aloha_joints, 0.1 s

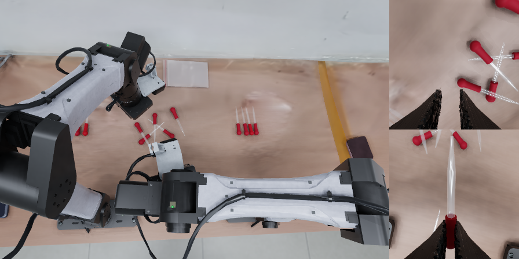R joints 86 83 60 -64 22 70, 81 25 115, 38 2 -92, 24 -97 7, 10. L joints -18 94 63 -56 0 28, 276 130 68, 4 -1 -100, -72 -69 -2, 22. Camera -5 29 717, 32 -9 -94, -4 -100 9
[-0.317, 1.647, 1.107, -0.986, 0.000, 0.483, 0.23, 1.501, 1.451, 1.051, -1.112, 0.389, 1.225, 0.10]

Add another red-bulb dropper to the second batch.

[-0.438, 1.703, 1.222, -1.068, -0.005, 0.625, 0.25, 1.613, 1.394, 1.082, -1.276, 0.483, 1.431, 0.02]
